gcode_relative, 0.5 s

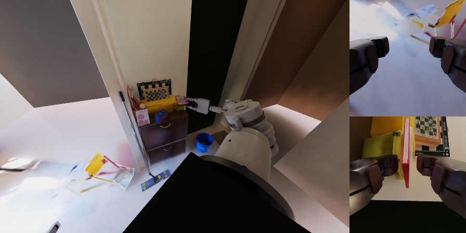R 636 -907 141, 99 13 -2, 2 -2 100, 52. L 668 429 -232, 74 0 -67, 2 -100 2, 102. Base. Head -50 36. Camera 33 -46 670, 54 -61 -58, -75 -66 -1

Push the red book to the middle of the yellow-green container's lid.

T1 G91 G1 X-16.5 Y-2.6 Z-0.8 A0.0 B0.0 C0.0 S50.1
M100 (base) 0.0 0.0 0.1
